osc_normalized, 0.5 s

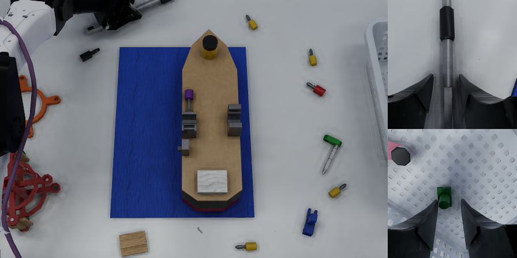R 320 -413 24, 36 -32 -87, -66 -75 0, 33. L 603 129 19, 42 -79 -45, -89 -46 -3, 35. Camera 4 4 860, 37 0 -93, 2 -100 1

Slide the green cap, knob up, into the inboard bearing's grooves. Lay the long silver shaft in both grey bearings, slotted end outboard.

[0.001, -0.002, 0.000, 0.000, 0.000, 0.000, 0.22, 0.005, 0.012, 0.000, 0.000, 0.000, 0.000, 0.18]
